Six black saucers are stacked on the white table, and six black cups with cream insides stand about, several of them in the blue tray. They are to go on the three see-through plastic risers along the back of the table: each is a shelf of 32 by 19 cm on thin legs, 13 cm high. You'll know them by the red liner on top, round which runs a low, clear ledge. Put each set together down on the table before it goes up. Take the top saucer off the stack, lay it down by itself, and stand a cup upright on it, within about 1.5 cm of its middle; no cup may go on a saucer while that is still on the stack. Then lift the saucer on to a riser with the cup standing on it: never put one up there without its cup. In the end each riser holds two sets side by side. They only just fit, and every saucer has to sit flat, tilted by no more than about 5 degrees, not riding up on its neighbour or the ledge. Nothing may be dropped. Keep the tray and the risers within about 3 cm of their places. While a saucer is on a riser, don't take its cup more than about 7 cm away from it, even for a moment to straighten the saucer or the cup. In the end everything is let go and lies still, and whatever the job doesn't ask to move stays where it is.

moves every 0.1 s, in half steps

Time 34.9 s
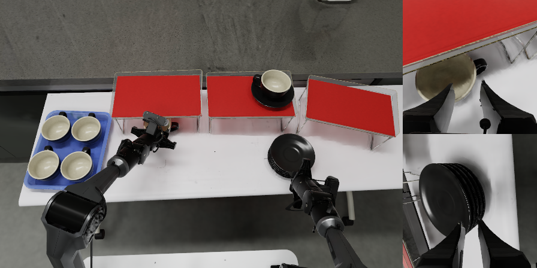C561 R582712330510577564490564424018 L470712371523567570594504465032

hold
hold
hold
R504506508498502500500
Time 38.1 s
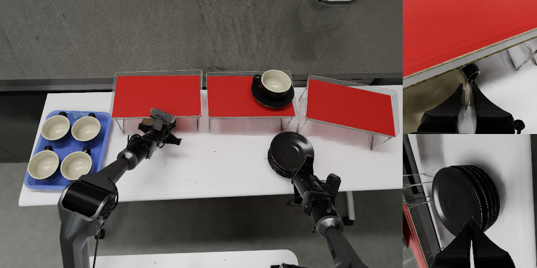C561 R583709334512570571489572431000 L474718378524567570593504464006

R498484508508498498500
R498486508508498498500
R498486508508498498500
R498484508508498496500
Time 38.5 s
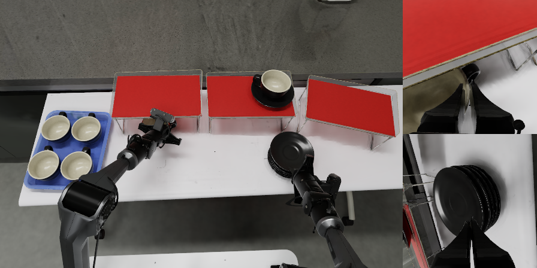C561 R583709334512569571489572432000 L474718378524567570593504464006

R498488506506498498500
R498492504
R498496502
hold
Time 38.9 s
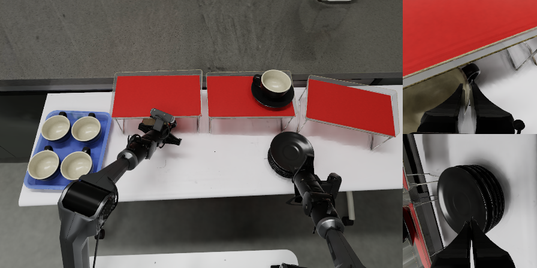C561 R583707335512567573489574433000 L474718378524567570593505464006

hold
hold
hold
L496494492
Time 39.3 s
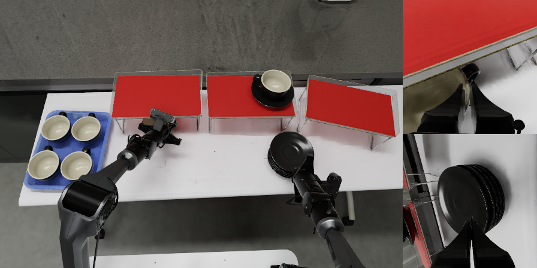C561 R583707335512567573490574434000 L474718378524567570593505464006

L495488486
L491484476
L492480468
R498510496502500498514 L492480458
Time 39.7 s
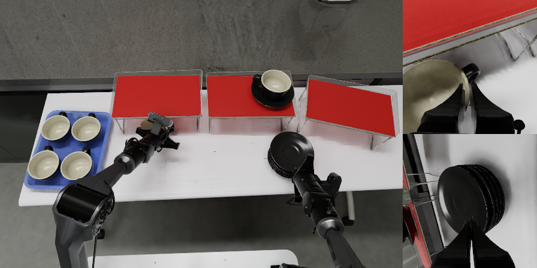C561 R583707335512567573490574434002 L472718372524569568593504464006

R496518490504498498508 L492476454
R496516492 L495476472506502498495
R496516492502500500504 L501476476508502498495
R496514492502500500507 L503474480508502498495
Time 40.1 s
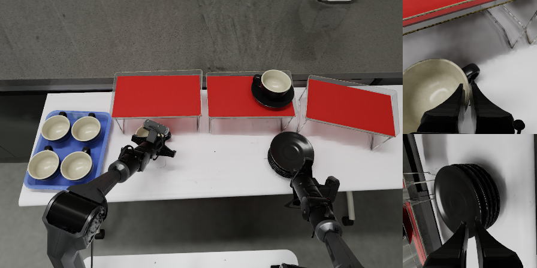C561 R582710333512566574491575435011 L469718365523571567593504464006

R496516490 L505474480508504498495
R496514492 L505472486510504498495
R498512494502500500505 L506472492510504498495
R498510494502500500505 L508472496512504497495
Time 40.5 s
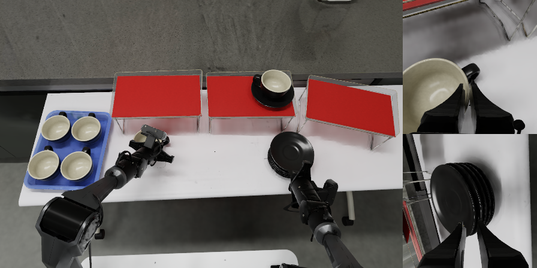C561 R582712332512565575491576435016 L468718360523571566594503465006

R498510494 L508472498512504499495
R498510494 L508472498512504499495
R498510496 L508472498512504499495
R498508496 L510472502512506499495
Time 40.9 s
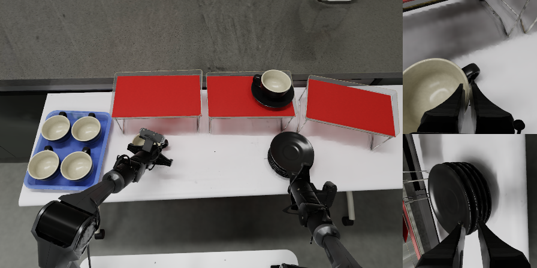C561 R581713331511565575491576436017 L467718357523571566594503465006

R500506498 L511472511512504499495
R500506498 L513470515512504499495
R502504500 L513470517512504499495
R502504500 L513472517512504499495
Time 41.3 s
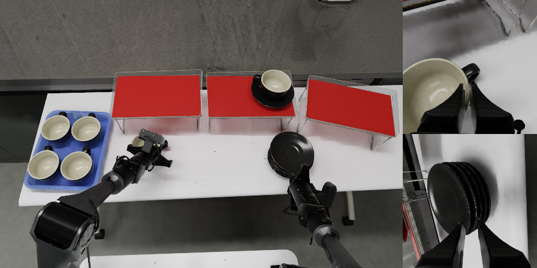C561 R581713331512565575491576436017 L467718356523571566594503465006

L513472517512504499495
L511474515510504500495
L509478514508504500495
L506484510506502500495
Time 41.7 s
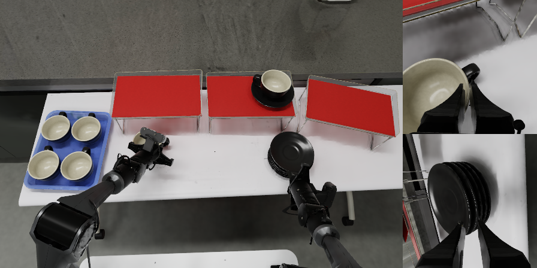C561 R581713331512565575491576436017 L469716357524569568593504463006

L502492506
L500496502
L500498502
hold
